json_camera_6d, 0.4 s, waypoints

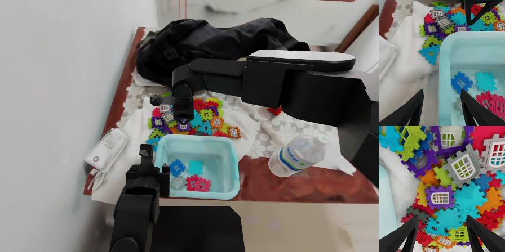R -22 -38 623, -2 53 85, -5 -85 53, 64. L -97 117 484, 1 -27 96, 100 4 0, 50. Base. Camera 609, 1 -50 -87
{"right": {"position": [-0.022, -0.038, 0.623], "rotation": [-0.999, 0.030, -0.039, -0.046, -0.849, 0.526], "gripper": 0.064}, "left": {"position": [-0.097, 0.117, 0.484], "rotation": [0.041, -0.963, -0.266, 0.999, 0.042, 0.001], "gripper": 0.050}, "base": [0.000, 0.000, 0.000]}

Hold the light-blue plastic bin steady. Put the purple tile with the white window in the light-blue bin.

{"right": {"position": [-0.022, -0.033, 0.632], "rotation": [-0.999, 0.030, -0.040, -0.047, -0.849, 0.526], "gripper": 0.065}, "left": {"position": [-0.095, 0.116, 0.492], "rotation": [0.043, -0.964, -0.261, 0.999, 0.046, -0.005], "gripper": 0.050}, "base": [0.000, 0.000, 0.000]}
